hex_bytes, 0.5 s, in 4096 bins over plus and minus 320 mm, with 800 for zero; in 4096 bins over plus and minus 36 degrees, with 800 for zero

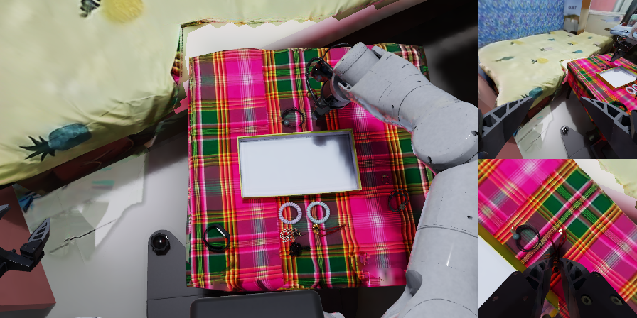R 211 1114 451, -14 98 15, 68 -1 73, 13. L -401 908 140, 27 57 78, 95 -3 -31, 79. Camera 1169, 0 96 27, 100 0 0

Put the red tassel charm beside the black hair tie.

7DC7FD8AD800800800FFF800800800800800800000
